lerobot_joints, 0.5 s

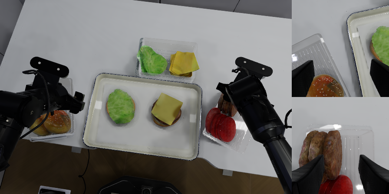R joints 24 103 -82 -25 68 51, 383 -231 121, 28 -33 -90, -38 -90 21, 46. L joints -4 73 -61 -2 55 6, 309 262 164, 44 -2 -90, -17 -98 -7, 74. Camera 142 17 755, 30 5 -95, 15 -99 0
{"right_j1.pos": 24.1, "right_j2.pos": 102.7, "right_j3.pos": -82.4, "right_j4.pos": -24.8, "right_j5.pos": 67.8, "right_j6.pos": 51.0, "right_grip.pos": 46, "left_j1.pos": -4.3, "left_j2.pos": 73.4, "left_j3.pos": -60.7, "left_j4.pos": -2.2, "left_j5.pos": 55.4, "left_j6.pos": 6.5, "left_grip.pos": 75}

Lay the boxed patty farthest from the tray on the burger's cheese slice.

{"right_j1.pos": 24.1, "right_j2.pos": 102.7, "right_j3.pos": -82.4, "right_j4.pos": -24.8, "right_j5.pos": 67.8, "right_j6.pos": 51.0, "right_grip.pos": 44, "left_j1.pos": 0.9, "left_j2.pos": 64.6, "left_j3.pos": -53.3, "left_j4.pos": 0.0, "left_j5.pos": 60.3, "left_j6.pos": 12.0, "left_grip.pos": 100}
